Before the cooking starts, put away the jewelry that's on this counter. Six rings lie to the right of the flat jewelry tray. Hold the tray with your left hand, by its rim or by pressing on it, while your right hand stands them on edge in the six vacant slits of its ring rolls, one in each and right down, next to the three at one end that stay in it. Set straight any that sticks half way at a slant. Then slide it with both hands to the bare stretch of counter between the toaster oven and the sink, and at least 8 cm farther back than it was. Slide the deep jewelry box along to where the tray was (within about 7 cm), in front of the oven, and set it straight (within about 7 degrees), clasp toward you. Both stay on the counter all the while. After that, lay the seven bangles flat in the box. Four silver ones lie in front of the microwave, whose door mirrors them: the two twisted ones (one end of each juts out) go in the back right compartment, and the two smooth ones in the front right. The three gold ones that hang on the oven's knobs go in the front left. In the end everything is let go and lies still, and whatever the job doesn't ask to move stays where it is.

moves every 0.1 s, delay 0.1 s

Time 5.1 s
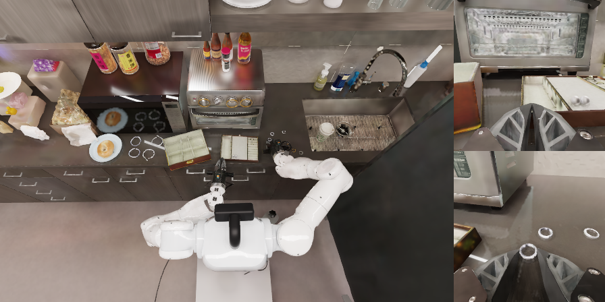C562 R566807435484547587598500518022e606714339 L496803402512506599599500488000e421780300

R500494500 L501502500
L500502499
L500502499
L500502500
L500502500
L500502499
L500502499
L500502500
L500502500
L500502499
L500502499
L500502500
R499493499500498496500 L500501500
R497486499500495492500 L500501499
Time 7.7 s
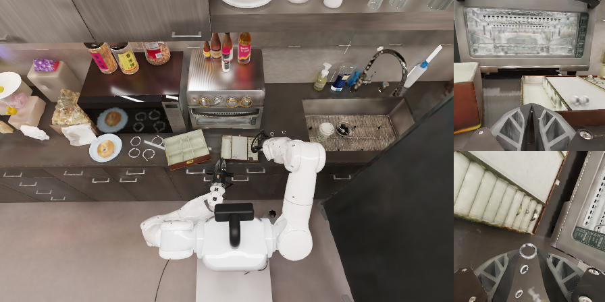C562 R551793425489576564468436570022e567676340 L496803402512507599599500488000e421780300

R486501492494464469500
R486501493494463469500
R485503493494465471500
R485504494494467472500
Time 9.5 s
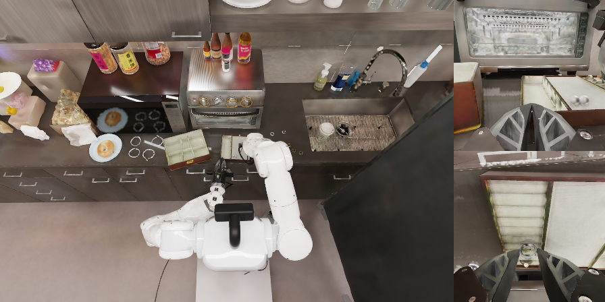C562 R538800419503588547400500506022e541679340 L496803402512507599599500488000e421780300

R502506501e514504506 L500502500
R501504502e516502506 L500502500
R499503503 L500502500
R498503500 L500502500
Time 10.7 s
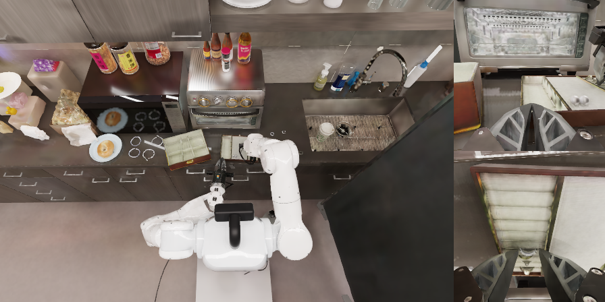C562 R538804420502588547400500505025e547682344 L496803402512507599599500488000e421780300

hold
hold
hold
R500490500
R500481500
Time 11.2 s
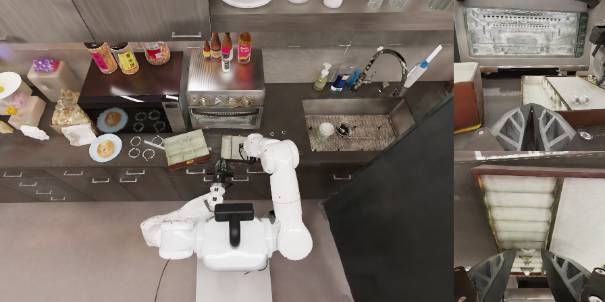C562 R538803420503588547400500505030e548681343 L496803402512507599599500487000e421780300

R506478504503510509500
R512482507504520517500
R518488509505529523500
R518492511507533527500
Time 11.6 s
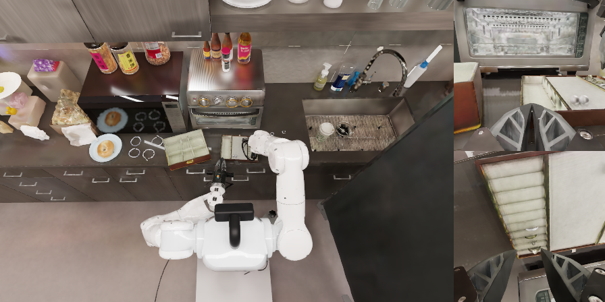C562 R542796423498586551405483525030e556677341 L496803402512507599599500487000e421780300

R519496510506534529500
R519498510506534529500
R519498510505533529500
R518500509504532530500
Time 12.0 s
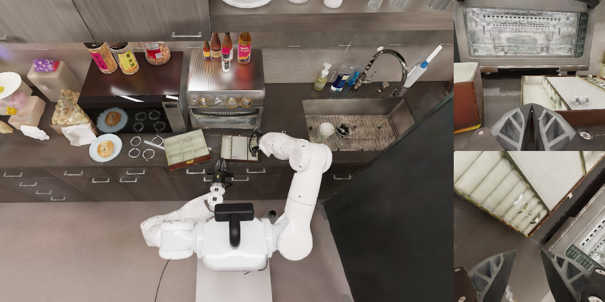C562 R549793428492579561437449559030e572679341 L496803402512507599599500487000e421780300

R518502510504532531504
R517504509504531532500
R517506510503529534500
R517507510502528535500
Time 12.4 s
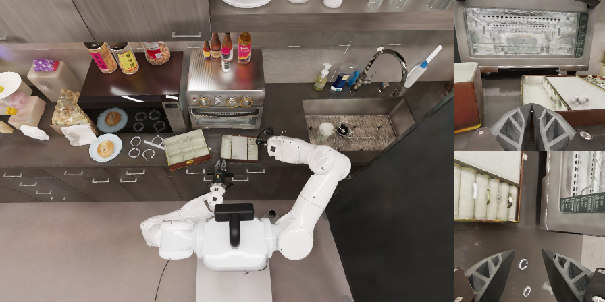C562 R557793433487570570506430571033e593690339 L496803402512507599599500487000e421780300

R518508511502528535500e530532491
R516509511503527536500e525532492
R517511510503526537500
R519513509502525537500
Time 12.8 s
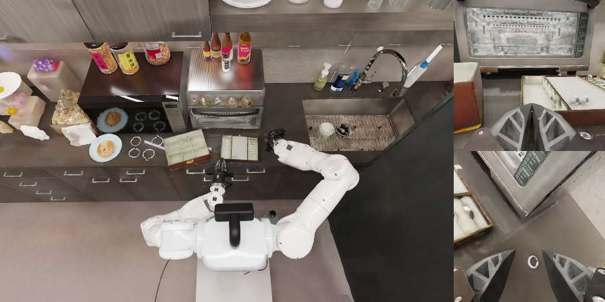C562 R564796437482560578567449554033e606703336 L496803402512507599599500487000e421780300

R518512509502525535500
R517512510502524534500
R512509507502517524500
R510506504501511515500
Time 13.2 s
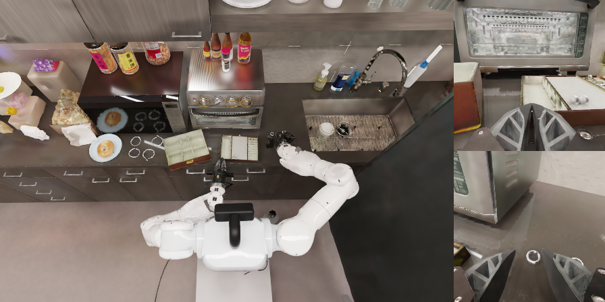C562 R570801441483549585596491525033e612716333 L496803402512507599599500487000e421780300

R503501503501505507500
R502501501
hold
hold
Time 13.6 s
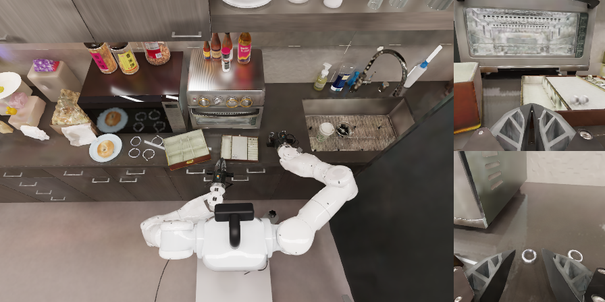C562 R572802442484547587598500518033e612719333 L496803402512507599599500487000e421780300

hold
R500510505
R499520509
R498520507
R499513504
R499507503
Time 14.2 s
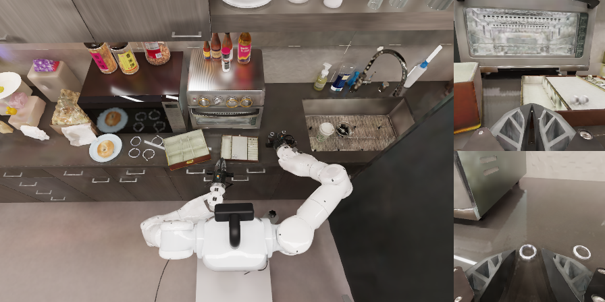C562 R571808444484547587598499518033e609723336 L496803402512507599599500487000e421780300

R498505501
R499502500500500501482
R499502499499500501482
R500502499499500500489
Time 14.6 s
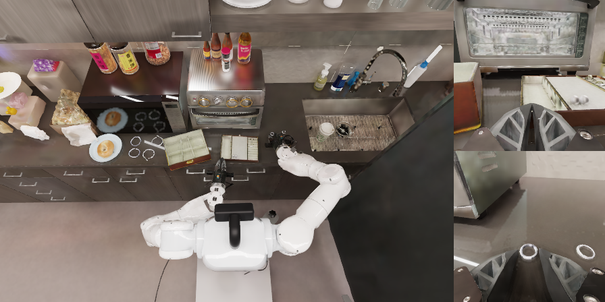C562 R571809445484546587598500518024e609724337 L496803402512507599599500487000e421780300

R500501499499500500494
R500492499499500500494
R500482499500500500494
R501484501501500500504
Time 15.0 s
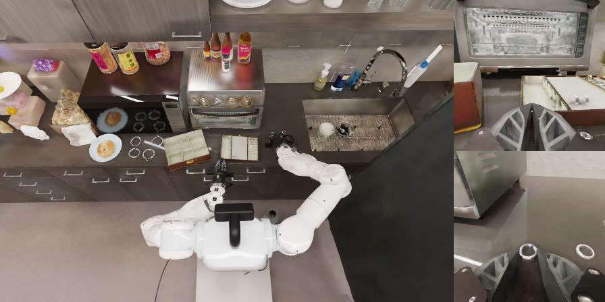C562 R571807444484547587598500518022e609723336 L496803402512507599599500487000e421780300

R500494501
hold
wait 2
R498493498500497496500
R496486497499495492500 L500501500
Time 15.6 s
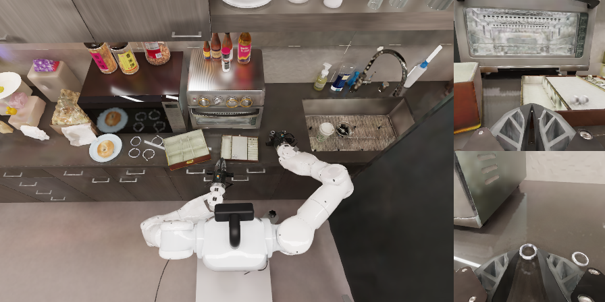C562 R571805444484547587598499519022e610720335 L496803402512507599599500487000e421780300

R491483493499486479500
R485485489498476466500
R482486487498473461500
R481485486498473461500
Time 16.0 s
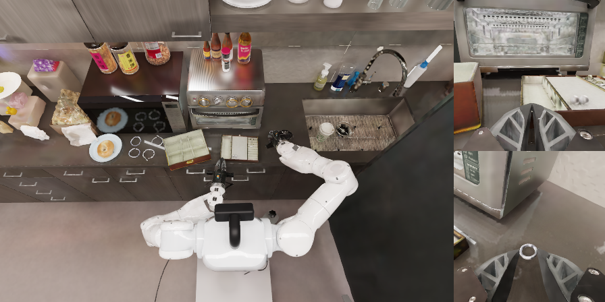C562 R567799441482555581584465542022e608710335 L496803402512507599599500487000e421780300

R481488485497472461500
R481489486498472461500
R482491485498470462500
R481493483497469464500
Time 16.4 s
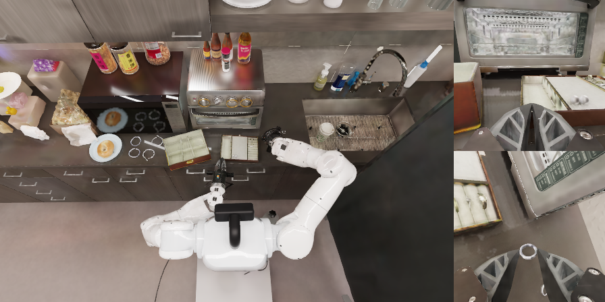C562 R561795436485565574537434565022e601696338 L496803402512507599599500487000e421780300

R484495484497468465500
R483497484496467465500e449467505
R484499483495466466500e446472503
R483500483494465468500
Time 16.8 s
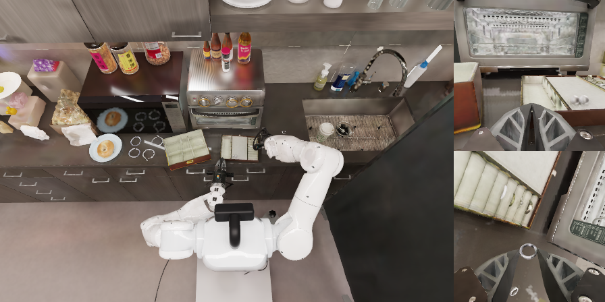C562 R552793428489576564459438567021e580681340 L496803402512507599599500487000e421780300

R484503482494464469500
R483504482493463469500
R484505482493464470500
R484503485494465472500
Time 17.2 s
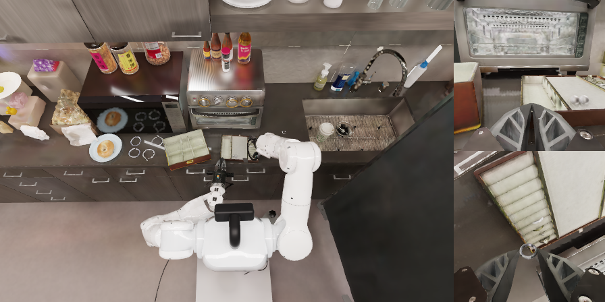C562 R545795420495585552409474534021e560675340 L496803402512507599599500487000e421780300

R485507490496477481500
R485510495498487489500
R488511497498494495500
R491508499
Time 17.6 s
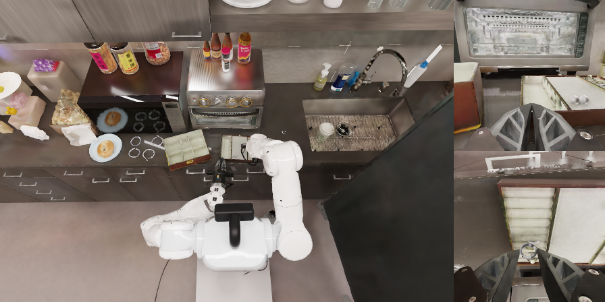C562 R540798416502588547400499506021e548675339 L496803402512507599599500487000e421780300

R496508501 L500502500
R498510501 L500503500
R499509500 L500503500
R499506500 L500503500
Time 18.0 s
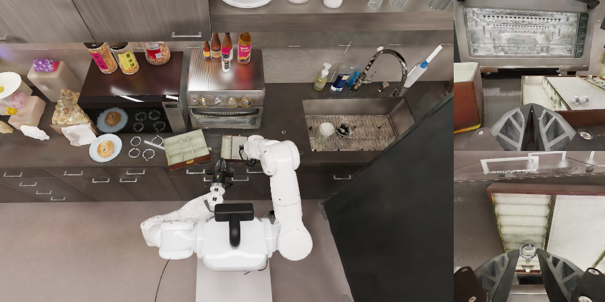C562 R538801416502588547400500505021e547678341 L496803402513507599599500487000e421780300

R499504502e507503504 L500503500
R499503504e508504504 L500503500
R499503500 L500503500
R498502497 L500503500
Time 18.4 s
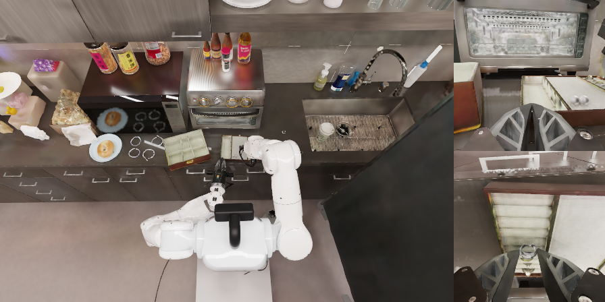C562 R538803417502588547400500505021e548679342 L496803402513506599599500487000e421780300

R499502498 L500503500
R499503500 L500503500
R499504500 L500503500
R499505500 L500503500
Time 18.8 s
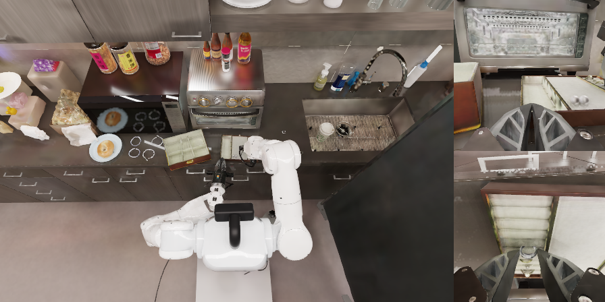C562 R538803417502588547400500505021e548680342 L496803402513506599599500487000e421780300

R500502500500500500514 L500502500
R500499500500500500508 L500501500
hold
hold
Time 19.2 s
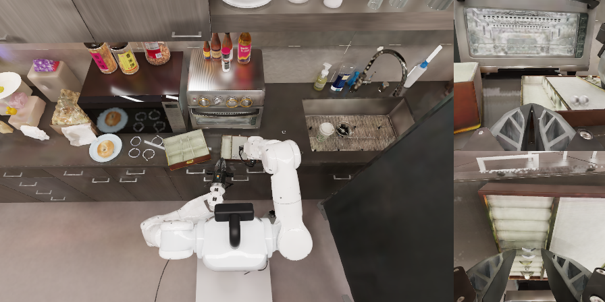C562 R538804417502588547400500505030e548680343 L496803402513507599599500487000e421780300

hold
hold
R500491499
R500482499
R508478506503511509500
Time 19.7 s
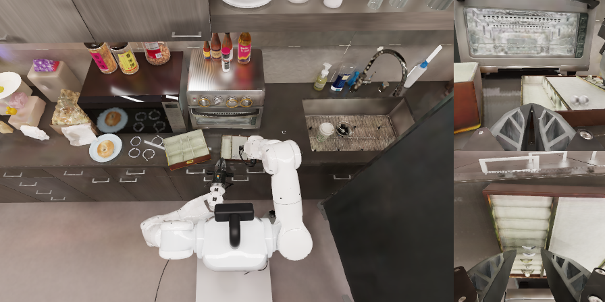C562 R538802416502589546400500505030e550679342 L496803402513507599599500487000e421780300

R517481510505521517500
R527488513506529523500
R530493515506533527500
R532496515506534529500
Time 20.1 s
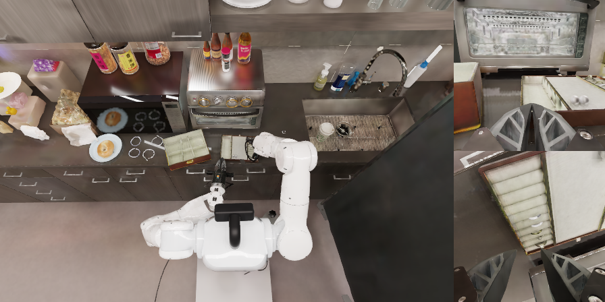C562 R546794421496585553411473536030e562676340 L496803402513507599599500487000e421780300

R531496515507535529500
R530498514505534529500
R528500514505532530500
R530500516505532531504
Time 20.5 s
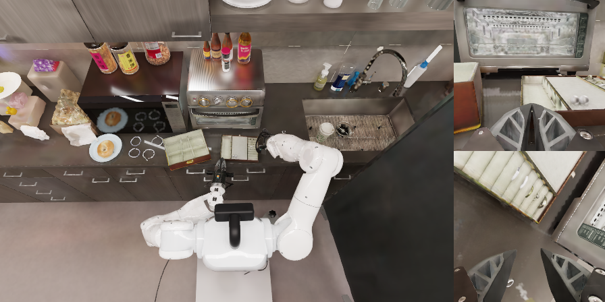C562 R558793428490577563458439567030e584682339 L496803402513507599599500487000e421780300

R529503515503531532500
R528504515503530533500
R527505515503529534500
R527508514503528536500
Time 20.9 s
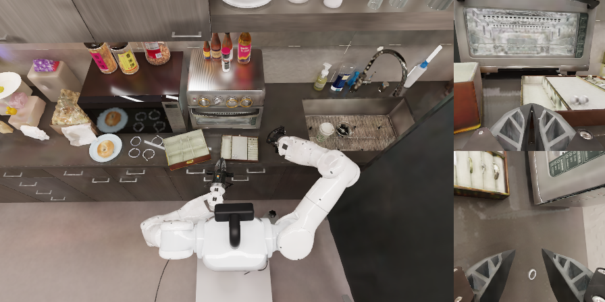C562 R570794434486568572522431569033e602693335 L496803402513507599599500487000e421780300

R527509515503528536500
R528511514502527537500e519533492
R527510514503526537500
R528512512502525535500
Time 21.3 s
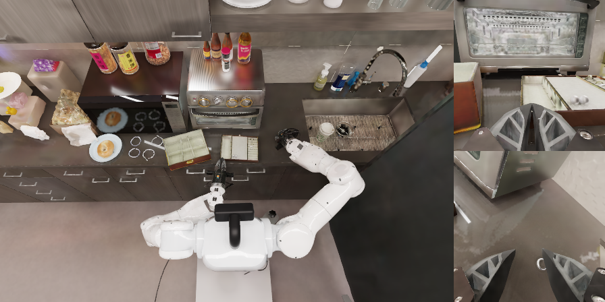C562 R578797440481558579573454551033e611706332 L496803402513507599599500487000e421780300

R526512512502524534500
R519508510502517524500
R513506506501510515500
R506502503501505507500
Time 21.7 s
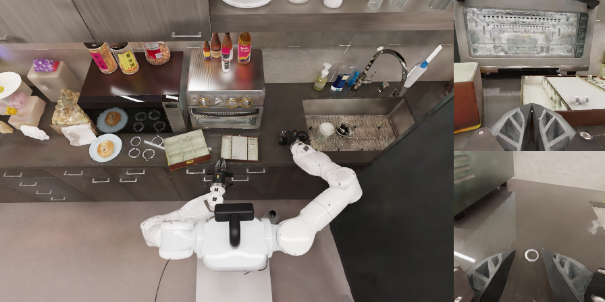C562 R588802445483548586598496521033e615718330 L496803402513507599599500487000e421780300

R504501501
hold
hold
hold
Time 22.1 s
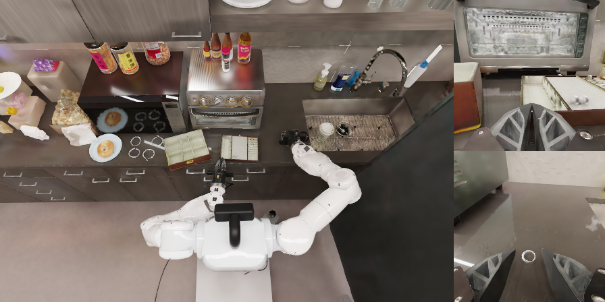C562 R589802445484547587598500518033e615719330 L496803402513507599599500487000e421780300

R500510504
R499519509
R498520507
R499513505
R500507502
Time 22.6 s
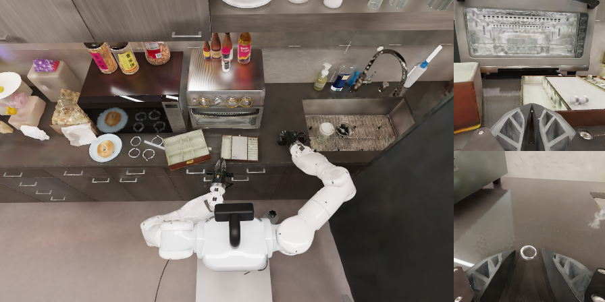C562 R589808447484547587598500518033e612723333 L496803402513507599599500487000e421780300

R499504501
R499502501500500500482
R499502500499500500482
R500502500499500500489
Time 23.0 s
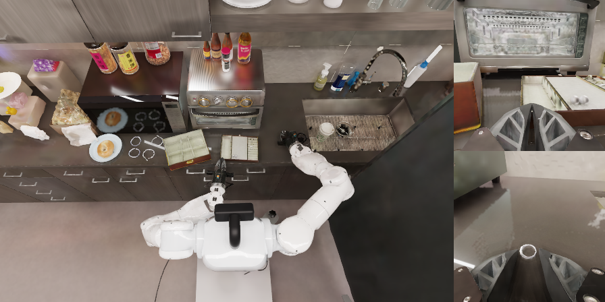C562 R589809448484546587598500518023e611724334 L496803402513507599599500487000e421780300

R500501500500500500495
R500492499500500500495
R500482499499500500495
R501484501500500500505
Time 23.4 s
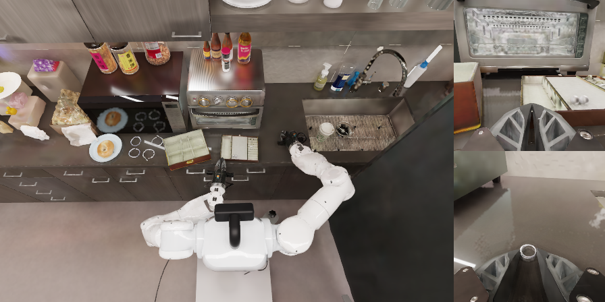C562 R589808448484547587598500518020e612723334 L496803402513507599599500487000e421780300

R501493501
hold
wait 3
R498493498500497497500
R495486497500495493500
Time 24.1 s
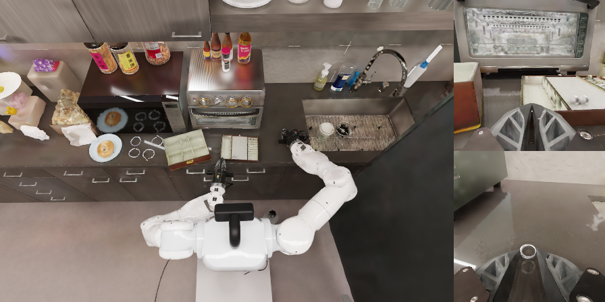C562 R589804448484547587598499519020e613720333 L496803402513507599599500487000e421780300

R486484491499486478500
R476487485498476465500
R471487483497473461500
R472487482497473461500
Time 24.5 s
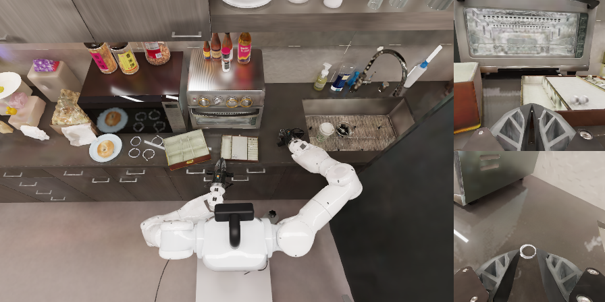C562 R583799443482555582584465542020e612710332 L496803402513507599599500487000e421780300

R472488482498472461500
R473490482497472461500
R472492481497471463500
R471492481497469464500
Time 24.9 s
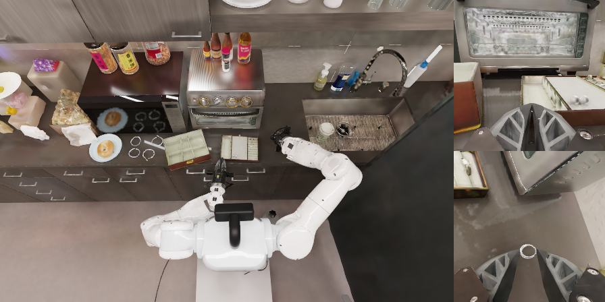C562 R572794436486567573529432568020e602695335 L496803402513507599599500487000e421780300

R472497479496468464500
R472497480496467465500
R472500479495465467500
R472501478494464468500
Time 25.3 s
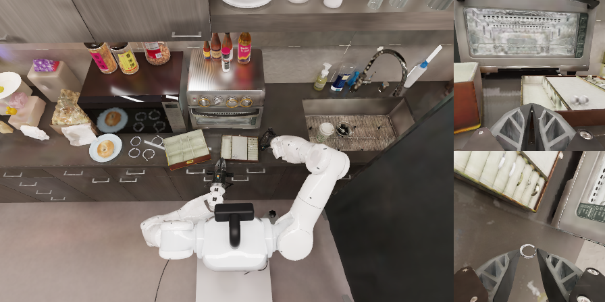C562 R560793427490576564459438567020e584681338 L496803402513507599599500487000e421780300

R472503477493464469500e439480502
R472504478493464469500e437485499
R473505479493464470500
R472505479493464471500
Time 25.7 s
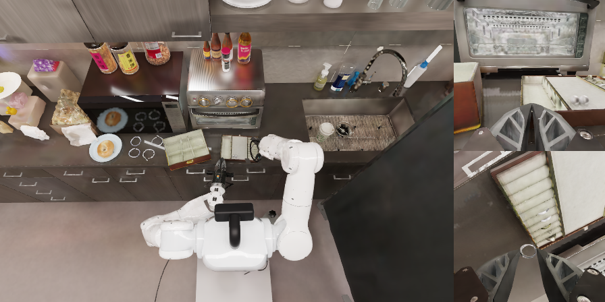C562 R549794418494584554414469540020e564674339 L496803402513507599599500487000e421780300

R477508486496476480500
R479512492498487489500
R487512496499495496500
R490508500
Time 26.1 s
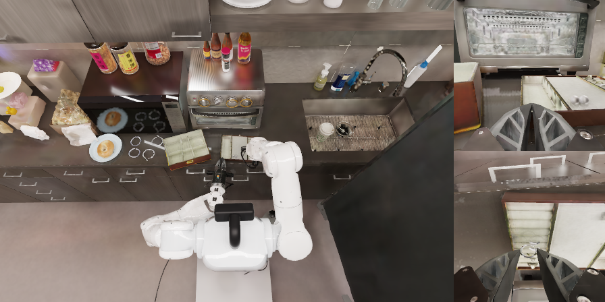C562 R540797412502588547400499506020e547674337 L496803402513507599599500487000e421780300

R496507501
R497509501 L500503500
R499509501e507506507 L500503500
R499507501e508505506 L500503500
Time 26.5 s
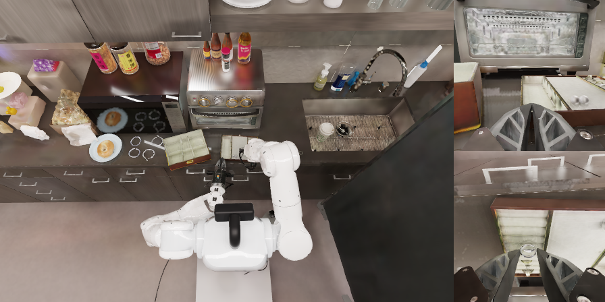C562 R538801412502588547400500505020e546676339 L496803402513507599599500487000e421780300

R499504502 L500503500
R498503504 L500503500
R498503501 L500503500
R499502497 L500503500
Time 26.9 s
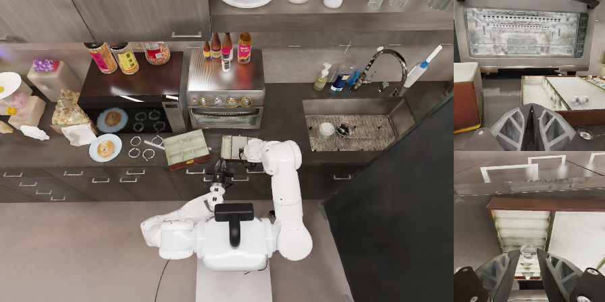C562 R538803413502588547400500505020e548678341 L496803402513506599599500487000e421780300

R499502499 L500503500
R499503501 L500503500
R499504501 L500503500
R500504500 L500503500
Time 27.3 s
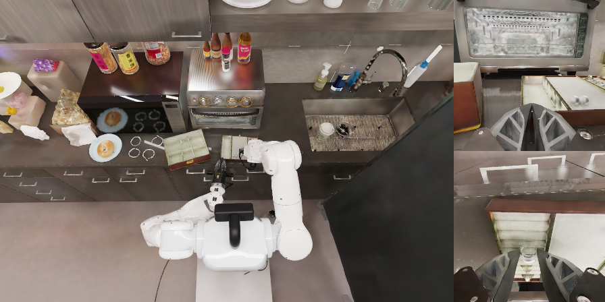C562 R538804413502588547400500505020e548678341 L496803402513506599599500487000e421780300

R500502500500500500514 L500502500
R499500500500500499509 L500501500
Re505500501
Re506500501
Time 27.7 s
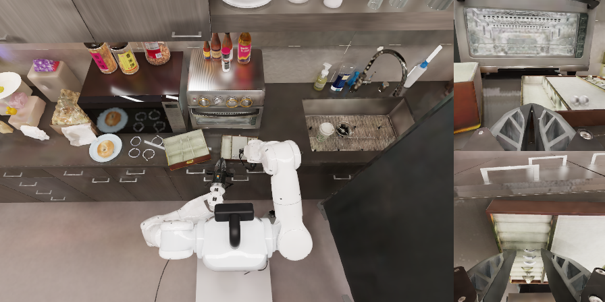C562 R538804412503588547400500505030e548679341 L496803402513506599599500487000e421780300

hold
hold
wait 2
R500491500
R500481500
